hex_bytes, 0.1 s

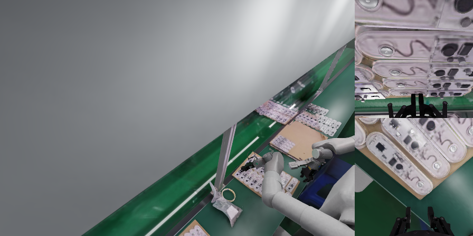R 864 1089 709, 0 100 0, 3 0 100, 31. L 481 1111 809, -36 85 38, -72 0 -69, 5. Camera 1139, 0 62 78, 100 0 0

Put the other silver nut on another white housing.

8008008008008008008D1800800800800800800F6E
